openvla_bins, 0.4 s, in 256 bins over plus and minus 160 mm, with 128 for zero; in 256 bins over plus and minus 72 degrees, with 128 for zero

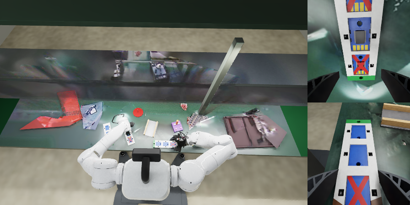R 151 356 1367, -74 32 60, 4 -86 51, 62. L -243 214 1415, -12 20 97, -93 32 -17, 76. Camera 1377, -1 -51 -86

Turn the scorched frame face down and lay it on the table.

128 130 132 128 128 128 134 128 129 129 128 128 128 217
